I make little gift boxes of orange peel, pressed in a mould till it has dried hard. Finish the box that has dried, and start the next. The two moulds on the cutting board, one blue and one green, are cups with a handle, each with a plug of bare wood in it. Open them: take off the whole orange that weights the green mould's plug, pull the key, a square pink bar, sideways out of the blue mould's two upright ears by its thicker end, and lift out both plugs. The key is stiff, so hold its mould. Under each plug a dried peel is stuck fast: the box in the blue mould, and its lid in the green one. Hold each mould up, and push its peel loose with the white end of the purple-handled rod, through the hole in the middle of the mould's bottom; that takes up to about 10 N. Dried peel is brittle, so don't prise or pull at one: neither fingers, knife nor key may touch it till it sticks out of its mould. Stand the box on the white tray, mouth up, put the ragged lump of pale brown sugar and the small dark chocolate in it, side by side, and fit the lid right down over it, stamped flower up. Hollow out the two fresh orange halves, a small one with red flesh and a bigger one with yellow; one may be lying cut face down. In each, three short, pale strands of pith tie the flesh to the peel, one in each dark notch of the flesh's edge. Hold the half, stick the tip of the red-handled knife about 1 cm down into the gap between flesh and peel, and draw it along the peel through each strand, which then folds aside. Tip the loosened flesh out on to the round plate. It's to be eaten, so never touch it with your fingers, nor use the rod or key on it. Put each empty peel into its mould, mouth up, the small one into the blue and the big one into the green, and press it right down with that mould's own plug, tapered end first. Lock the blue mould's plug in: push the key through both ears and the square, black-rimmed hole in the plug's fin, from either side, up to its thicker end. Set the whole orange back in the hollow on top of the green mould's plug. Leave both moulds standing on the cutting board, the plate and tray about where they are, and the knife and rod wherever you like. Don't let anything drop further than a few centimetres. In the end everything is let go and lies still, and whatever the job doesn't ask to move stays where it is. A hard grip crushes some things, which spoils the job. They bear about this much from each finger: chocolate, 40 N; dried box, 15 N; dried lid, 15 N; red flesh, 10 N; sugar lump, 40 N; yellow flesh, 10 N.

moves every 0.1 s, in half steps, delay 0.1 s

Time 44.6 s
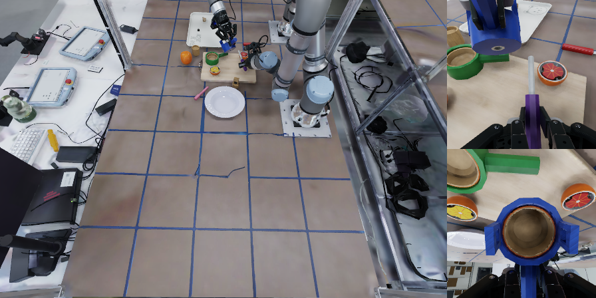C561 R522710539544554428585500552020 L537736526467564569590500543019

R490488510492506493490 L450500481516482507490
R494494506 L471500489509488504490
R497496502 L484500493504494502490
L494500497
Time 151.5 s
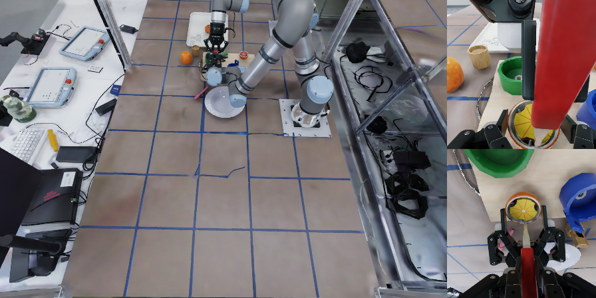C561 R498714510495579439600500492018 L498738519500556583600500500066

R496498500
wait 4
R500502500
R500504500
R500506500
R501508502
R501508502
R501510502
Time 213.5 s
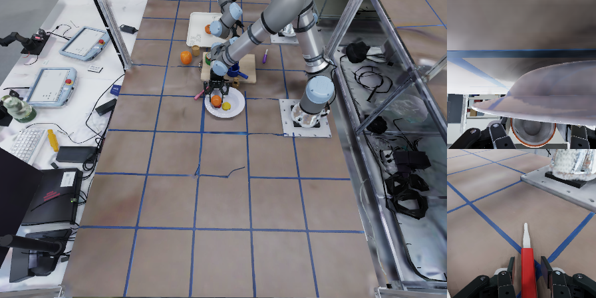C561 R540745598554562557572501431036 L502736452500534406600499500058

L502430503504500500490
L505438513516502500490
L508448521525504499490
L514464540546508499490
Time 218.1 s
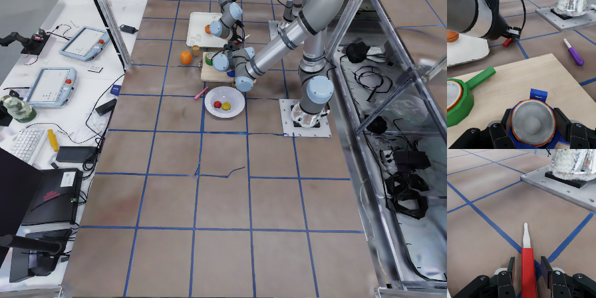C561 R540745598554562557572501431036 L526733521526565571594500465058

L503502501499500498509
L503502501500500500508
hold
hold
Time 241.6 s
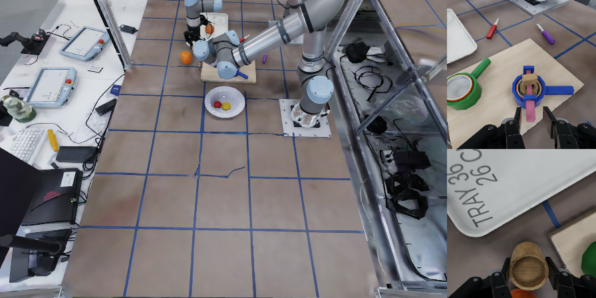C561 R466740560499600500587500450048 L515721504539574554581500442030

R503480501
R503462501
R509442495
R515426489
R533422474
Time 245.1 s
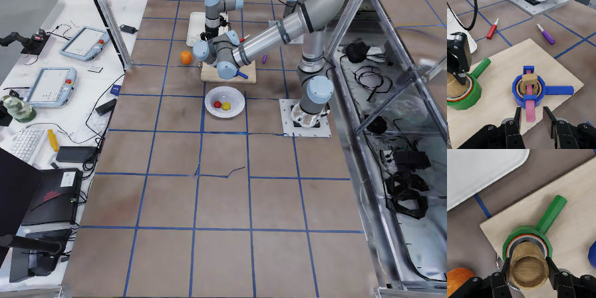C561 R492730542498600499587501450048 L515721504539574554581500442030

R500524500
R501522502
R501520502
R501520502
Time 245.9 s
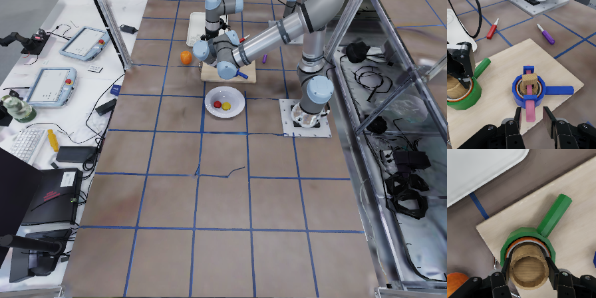C561 R492733542497600499587502450048 L515721504539574554581500442030

R500508500
R501506502
R501506502
R501506502
R501506502499500498514
R501506502499500498514
R501506502499500498514
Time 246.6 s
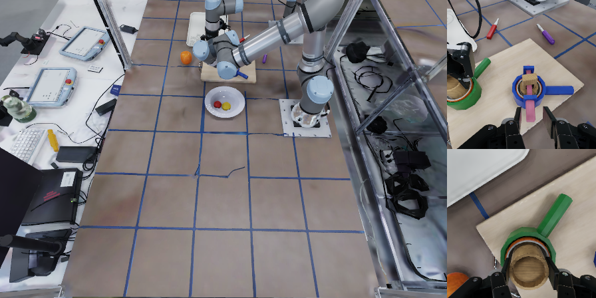C561 R492733542497600498587501450048 L515721504539574554581500442030

R501506502499500498514
R500490500502500499511
R500474500
R488458500502500499520
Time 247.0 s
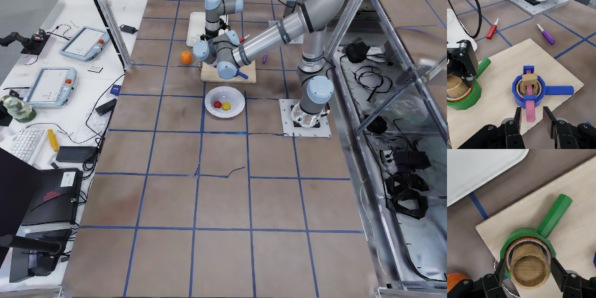C561 R493733542498600498587501450062 L515721504539574554581500442030

R477444500500500500520
R456450500500500500520
R438460501500500500520
R406476501499500498506
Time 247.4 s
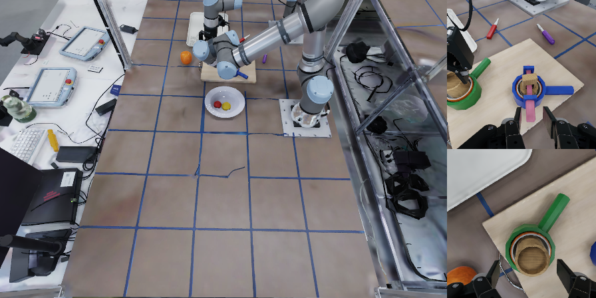C561 R489727542498600499587501450082 L515721504539574554581500442030

R378492501
R353508502501500497500
R334518501
R341524502
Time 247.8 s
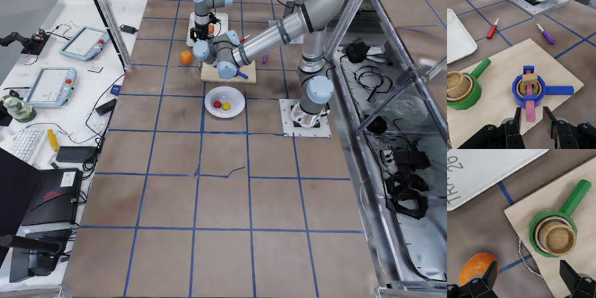C561 R474726542498600499587501450082 L515721504539574554581500442030

R353528502502500496500
R384526503
R411524503
R442518504
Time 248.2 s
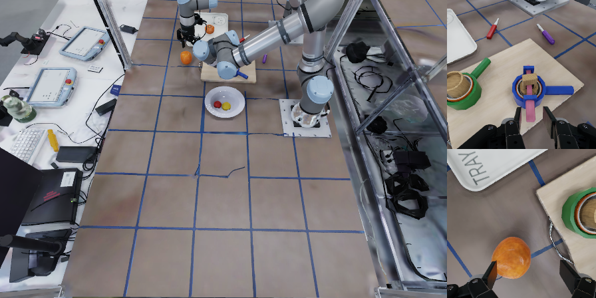C561 R458728542499600499587500450082 L515721504539574554581500442030

R464512502
R480510502
R492508502
R497506502
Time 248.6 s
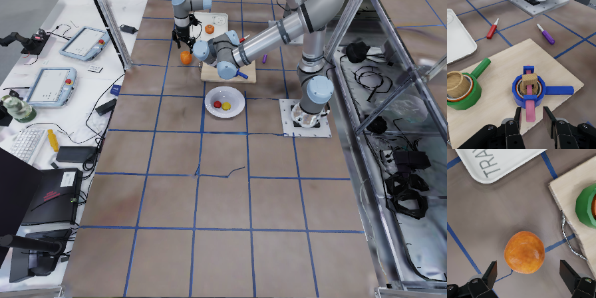C561 R453729542500600500587500450082 L515721504539574554581500442030

R498506501
R498506501
R498506501
R499506503
R499504503
R499504503
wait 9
R500516500
R500534500
R500560500
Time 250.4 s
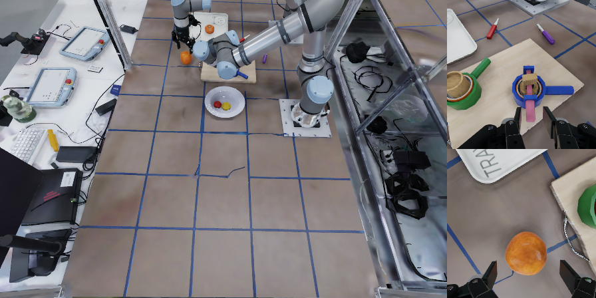C561 R453730542500600500587500450082 L515721504539574554581500442030

R502582499
R502582499
R502574499
R502554499
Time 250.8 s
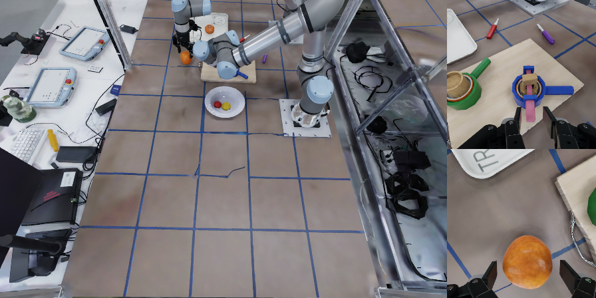C561 R453739542500600500587500450082 L515721504539574554581500442030

R502534499
R500518500500500500460
R500510500500500500460
R500504500500500500460
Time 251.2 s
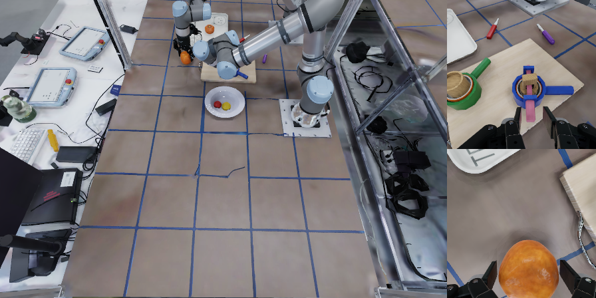C561 R453743542500600500587500450082 L515721504539574554581500442030

R502500499
R503500501500500500460
R503500501500500500460
R503500501500500500460
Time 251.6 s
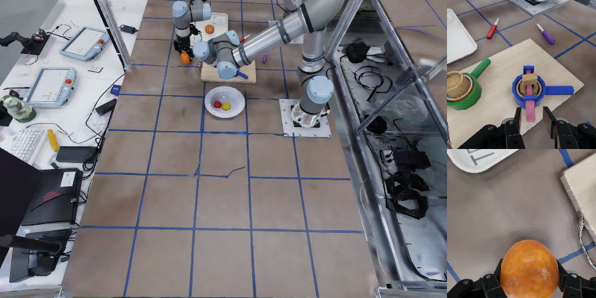C561 R453743542500600500587500450062 L515721504539574554581500442030

R503500501500500500460
R503482501
R503464501
R507444500
R512424500
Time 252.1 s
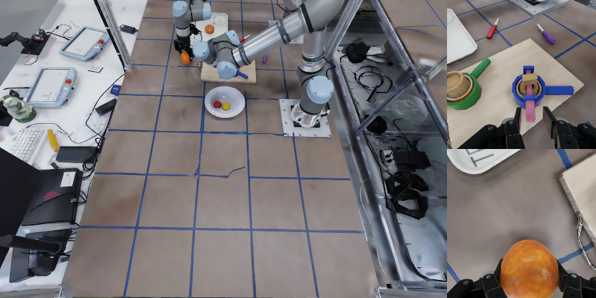C561 R454742542501600500587499450062 L515721504539574554581500442030

R530422499
R550426499
R590428499
R622428499
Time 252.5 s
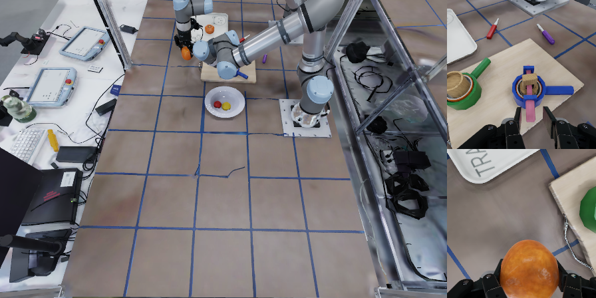C561 R458733542500600500587500450062 L515721504539574554581500442030

R651422498
R670418498
R666424499
R654430498
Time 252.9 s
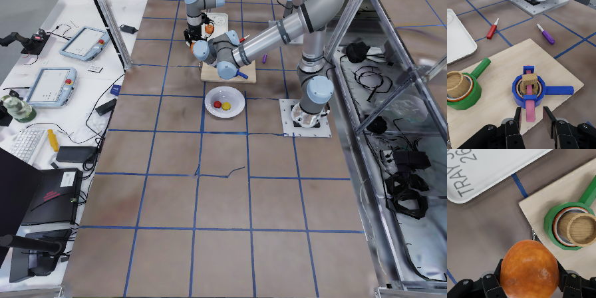C561 R476724542500600500587500450062 L515721504539574554581500442030

R623444500
R595456500
R562470499
R538482498
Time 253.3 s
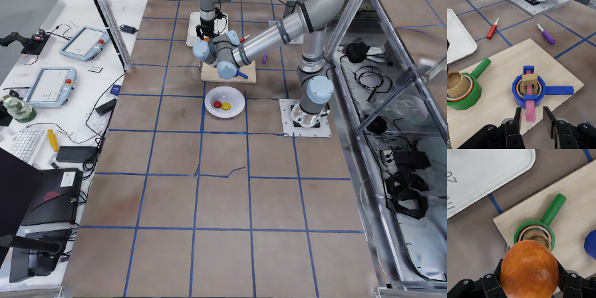C561 R490718542500600500587500450062 L515721504539574554581500442030

R521488500
R511492498
R506494499
R504496500
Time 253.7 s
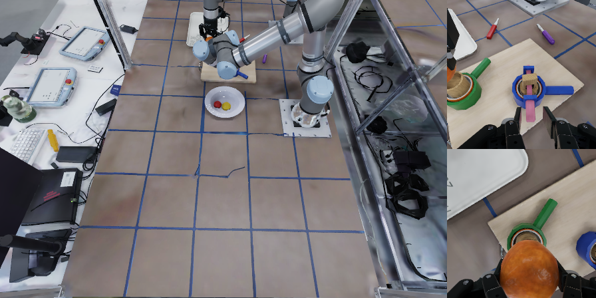C561 R492717542500600500587500450062 L515721504539574554581500442030

R502496499
R502496499
R502496499
R502496499
R502496499
R502496499
R500496500
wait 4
R500506500
R502514499
R502524499
R502532499
R502536499
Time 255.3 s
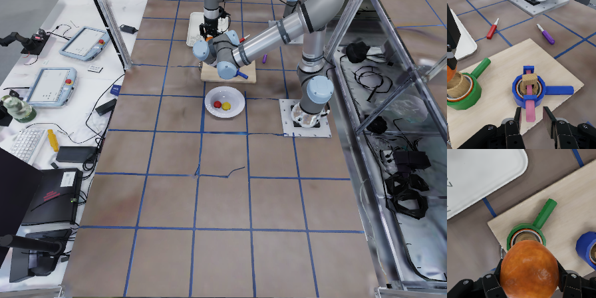C561 R492718542499600499587500450062 L515721504539574554581500442030

R502538499
R502530499
R502522499
R500514500500500500520
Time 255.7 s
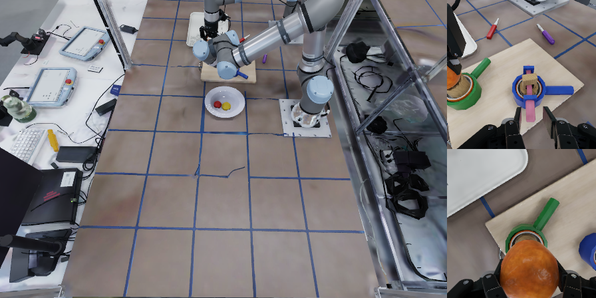C561 R492722542499600499587500450062 L515721504539574554581500442030

R500510500500500500520
R500506500500500500520
R500504500500500500520
R500502500502500499516
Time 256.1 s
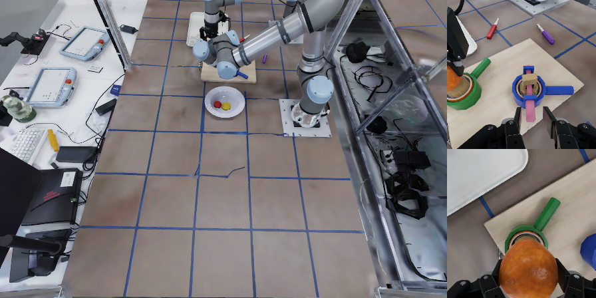C561 R492722542499600499587500450081 L515721504539574554581500442030

hold
hold
hold
hold
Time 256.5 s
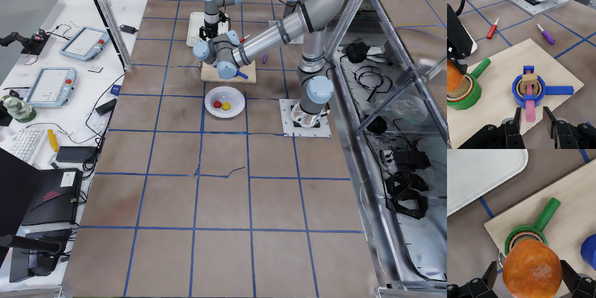C561 R492723542500600500587500450082 L515721504539574554581500442030

hold
R500486500
R500472500
R500440500
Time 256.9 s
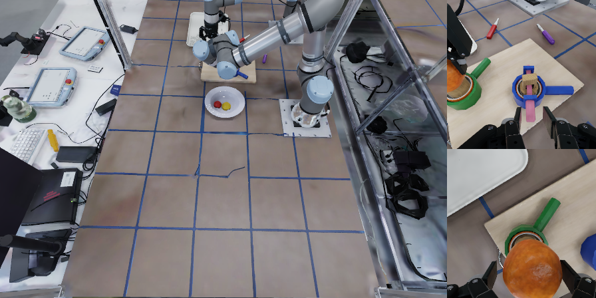C561 R492722542500600500587500450082 L515721504539574554581500442030

R500412500
R500396500
R500392500
R500406500
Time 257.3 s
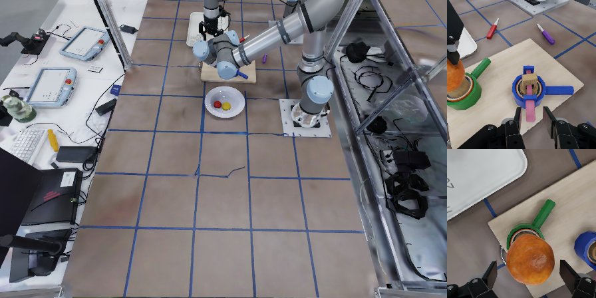C561 R492713542500600500587500450082 L515721504539574554581500442030

R502422499
R502446499
R500466500
R500480500
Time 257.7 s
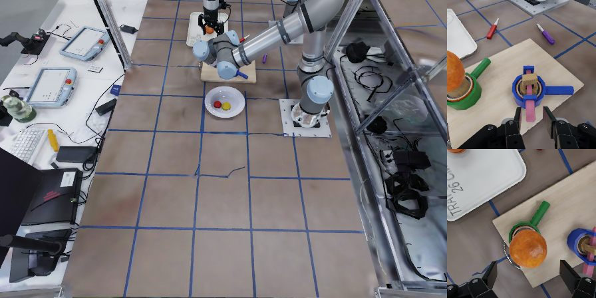C561 R493704542500600500587500450082 L515721504539574554581500442030

R500488500
R500492500
R500494500
R500496500
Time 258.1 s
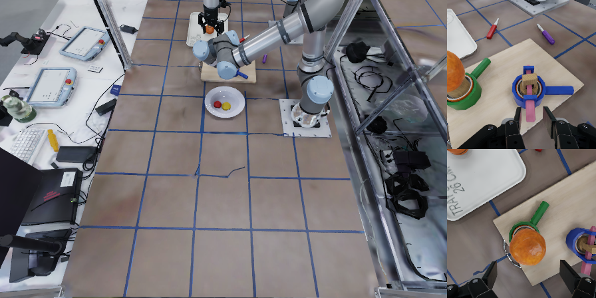C561 R493703542500600500587500450082 L515721504539574554581500442030

hold
hold
hold
hold
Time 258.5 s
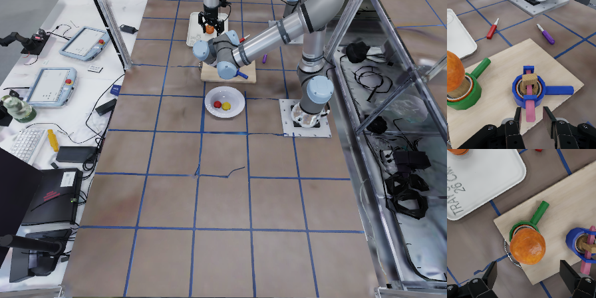C561 R492703542500600500587500450082 L515721504539574554581500442030

hold
hold
hold
hold
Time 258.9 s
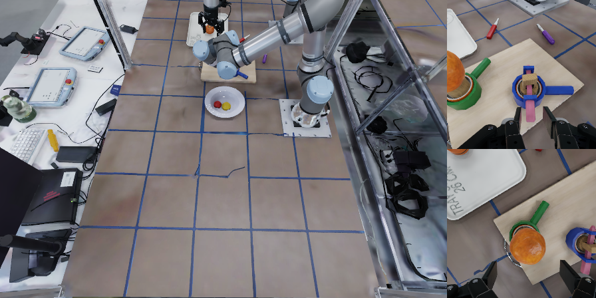C561 R493703542500600500587500450082 L515721504539574554581500442030

hold
hold
hold
hold
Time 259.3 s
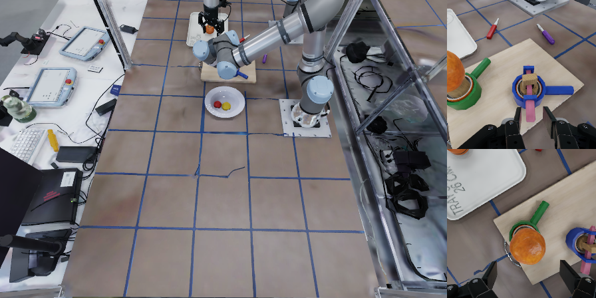C561 R493703542500600500587500450082 L515721504539574554581500442030

hold
hold
hold
hold
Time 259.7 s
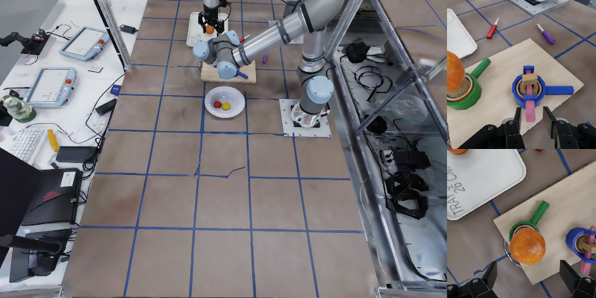C561 R493703542500600500587500450082 L515721504539574554581500442030

done
